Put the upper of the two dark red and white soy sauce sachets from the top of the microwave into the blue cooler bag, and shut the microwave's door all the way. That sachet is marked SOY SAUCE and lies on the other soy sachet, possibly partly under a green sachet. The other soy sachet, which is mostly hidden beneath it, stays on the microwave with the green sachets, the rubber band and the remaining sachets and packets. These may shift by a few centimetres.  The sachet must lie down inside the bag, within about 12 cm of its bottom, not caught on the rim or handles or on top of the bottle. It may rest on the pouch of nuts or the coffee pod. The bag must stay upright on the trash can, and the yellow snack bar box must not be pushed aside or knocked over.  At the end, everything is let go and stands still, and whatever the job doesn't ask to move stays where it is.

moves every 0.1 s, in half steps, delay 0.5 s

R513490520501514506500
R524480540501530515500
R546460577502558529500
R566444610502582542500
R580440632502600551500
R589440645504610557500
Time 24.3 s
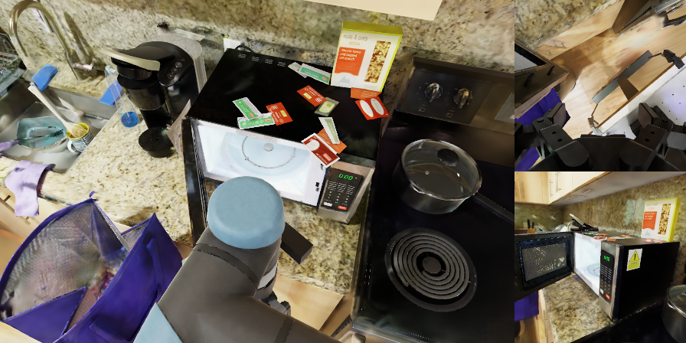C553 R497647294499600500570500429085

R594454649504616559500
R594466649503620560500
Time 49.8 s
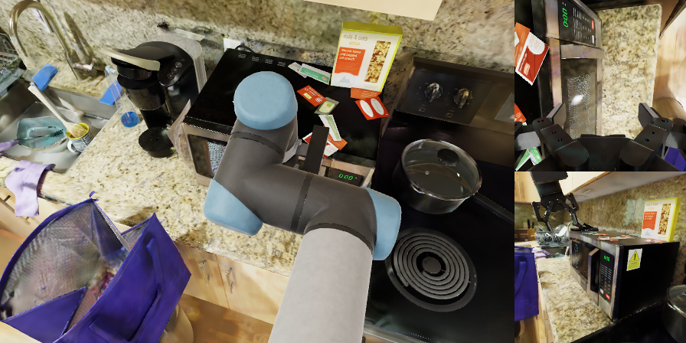C553 R513639353515594530471533410085

done
